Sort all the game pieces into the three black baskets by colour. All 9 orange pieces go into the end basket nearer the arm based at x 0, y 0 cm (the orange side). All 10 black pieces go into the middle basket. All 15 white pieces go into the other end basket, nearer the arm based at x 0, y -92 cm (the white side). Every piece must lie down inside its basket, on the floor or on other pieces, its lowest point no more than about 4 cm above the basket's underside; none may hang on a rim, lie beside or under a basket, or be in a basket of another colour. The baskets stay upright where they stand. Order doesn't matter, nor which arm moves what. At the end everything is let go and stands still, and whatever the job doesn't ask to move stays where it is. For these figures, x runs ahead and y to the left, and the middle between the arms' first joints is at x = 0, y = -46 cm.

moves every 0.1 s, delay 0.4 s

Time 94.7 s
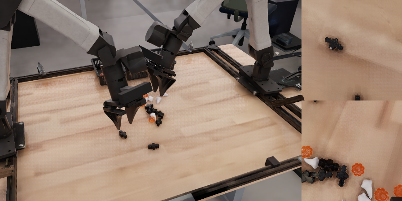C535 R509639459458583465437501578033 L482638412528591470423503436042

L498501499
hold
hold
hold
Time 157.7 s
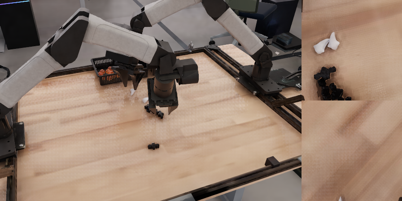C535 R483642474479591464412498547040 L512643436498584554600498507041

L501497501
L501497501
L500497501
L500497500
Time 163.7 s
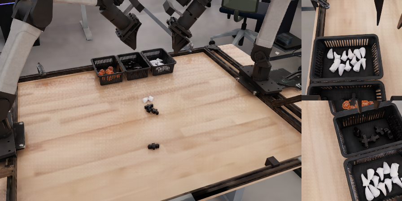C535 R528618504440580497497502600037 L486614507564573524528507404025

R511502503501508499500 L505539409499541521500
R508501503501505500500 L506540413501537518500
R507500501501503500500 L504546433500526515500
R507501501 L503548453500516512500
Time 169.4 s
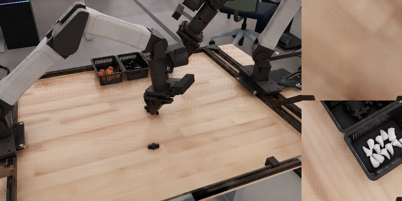C535 R538619497447584511521501598038 L506645440517598487449498414031

L506498501
L505498501
L503499501
L502499501
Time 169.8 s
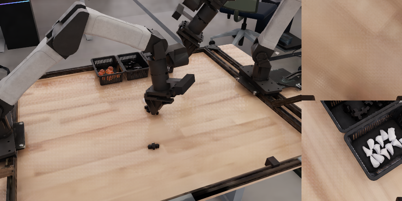C535 R538619497447584511521501598038 L506645440519597488449499414031

hold
hold
hold
L500499500500500500469
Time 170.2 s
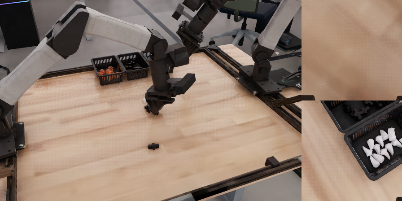C535 R538619497447584511521501598038 L507645441520597488449500414031

L500499500500500500469
L500499500500500500483
L500499500499500500485
L500499500499500500485
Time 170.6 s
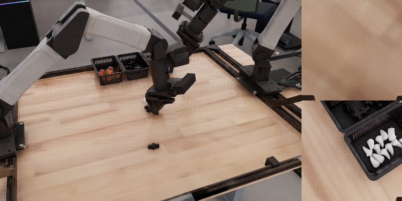C535 R538619497447584511521501598038 L508645441520597488449501414025

L500499499499500500485
L500499498
hold
hold
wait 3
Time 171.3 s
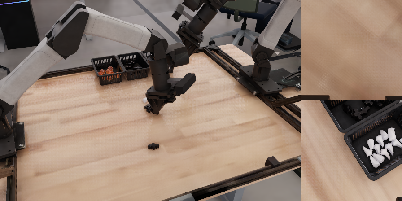C535 R538619497447584511521501598038 L508645441521597488448501414016

hold
hold
hold
hold
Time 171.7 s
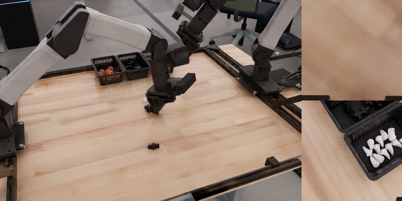C535 R538619497447584511521501598038 L508645440521597487448500414016

L500478502501500499490
L501455503501500497490
L494435508500497496490
L485422513499494495490
L464431531498487493490
L449445548497481491490
R493498493500503500500 L438464560496475489490
R487496487501505501500 L440480567496472488490
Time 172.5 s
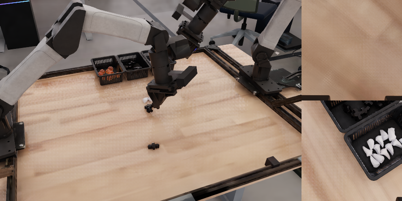C535 R538619497447584511521501598038 L508637441521597487449500414016

R481498470500511499500 L454486571498470485490
R476498459500517497500 L466484573500470483490
R467496447499527497500 L487483581502470481490
R464497442499536497500 L502483587503471481490
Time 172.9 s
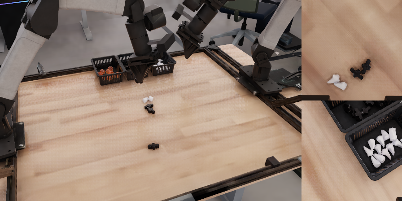C535 R538620496447584511521501598038 L490622457530595489467499405016

R463499441498543498505 L513486587503472483490
R465501442497547498505 L515495585501473485490
R468502443497548497505 L513520573500476488490
R470502443496547497500 L513537566501478490490
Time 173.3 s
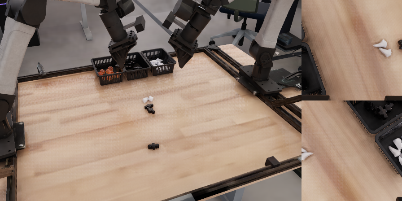C535 R530621478453587514529500596038 L475620483542591499501499400016

R472506445497542496500 L510553540498485494490
R476510448497538496500 L507560523497491497490
R483519467499529496500 L506544510499495499490
R489526484501521496500 L507529506501497498490
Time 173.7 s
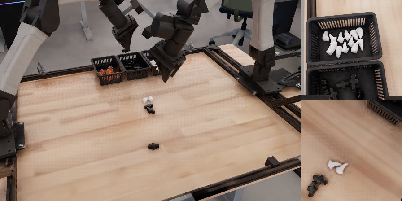C535 R516622454463589526561502579043 L479620512554583517528502404016

R499520501502513496500 L506513505502498498514
R500510505502508497500 L506506505503498498512
R498501505501505500500 L505502503502498498512
R497498504501504500500 L503501501
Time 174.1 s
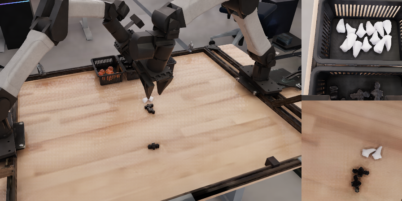C535 R505626435473591531582505557043 L479637518553583518536498407016

R496498503501503501500 L501479499
R496498503 L500458499502499499500
R496500503 L492439492501496500500
R497502504 L484430484501494501500
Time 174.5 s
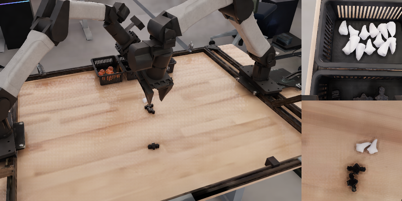C535 R506630434479592534586501551043 L480639520554581520536499407027

R498502504 L469438463501489501500
R499502502 L459447448503485500500
L453467435504480499506
L459478441507478498506
